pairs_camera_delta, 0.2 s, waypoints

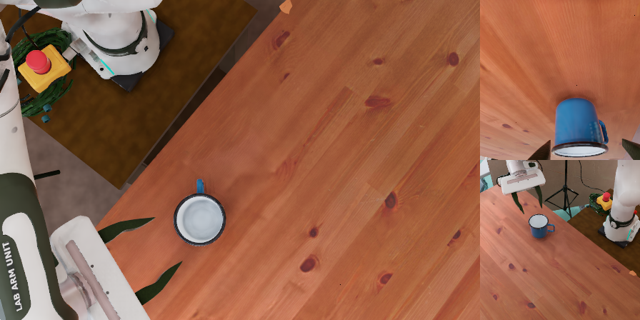R -130 139 832, 67 -35 66, -55 -83 12, 83. Camera 938, 0 -13 -99

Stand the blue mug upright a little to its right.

position x=-6 y=+2 z=-8 rotation rx=+0.4 ry=-0.1 rz=-0.2 grip=+1
